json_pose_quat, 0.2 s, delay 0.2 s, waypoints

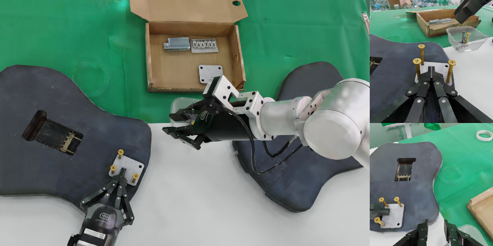R 425 63 121, 26 53 -81, 88 -47 -2, 29. L 331 171 62, 88 -33 -34, -35 -94 0, 0. Camera 136 198 885, 35 -19 -92, -8 -98 18
{"right": {"position": [0.425, 0.063, 0.121], "rotation": [0.169, -0.815, -0.488, -0.262], "gripper": 0.029}, "left": {"position": [0.331, 0.171, 0.062], "rotation": [0.104, 0.805, -0.147, 0.566], "gripper": 0.000}}

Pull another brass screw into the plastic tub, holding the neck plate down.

{"right": {"position": [0.374, 0.166, 0.121], "rotation": [0.174, -0.808, -0.497, -0.264], "gripper": 0.030}, "left": {"position": [0.331, 0.172, 0.061], "rotation": [0.104, 0.804, -0.146, 0.567]}}
